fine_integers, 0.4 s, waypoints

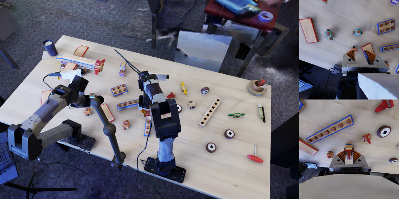R 246 -78 76, -5 -1 -100, 23 -97 0, 30. L 177 262 93, 36 13 -93, 38 -92 2, 50. Camera -246 -248 1037, 51 17 -85, 32 -95 0
24633,-7847,7560,31196,3585,-761,3030,17692,26183,9339,-29675,-5987,-5876,5029

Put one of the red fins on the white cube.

23779,-8614,5348,30806,3533,-1588,0,17750,26153,9372,-29712,-6031,-5967,5160
